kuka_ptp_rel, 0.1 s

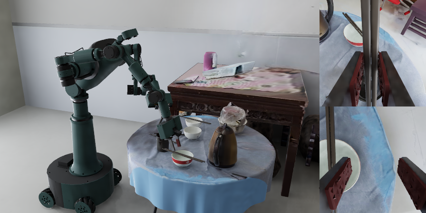R joints 57 89 85 57 1 24 14, 606 -350 158, 34 -9 -94, -27 -96 0, 45. L joints -147 -120 149 -91 11 69 -10, 455 -124 225, 47 -66 -59, -78 -62 8, 12. Camera 1004 -1677 880, -32 88 -34, 94 34 0

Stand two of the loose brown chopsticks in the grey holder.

R: GRIP(45.4)
L: PTP_REL {A1 0.32, A2 -0.17, A3 -0.80, A4 0.87, A5 -1.72, A6 -4.34, A7 3.58}
L: GRIP(0.0)
